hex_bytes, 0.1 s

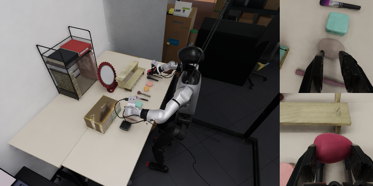R 85 915 1165, -78 53 33, 40 1 92, 41. L -46 908 741, 11 71 70, 99 -1 -14, 23. Camera 974, 0 71 70, 100 0 0

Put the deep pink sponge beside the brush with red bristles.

7CB88E7E880B8037FE8FE800800800800800800B67
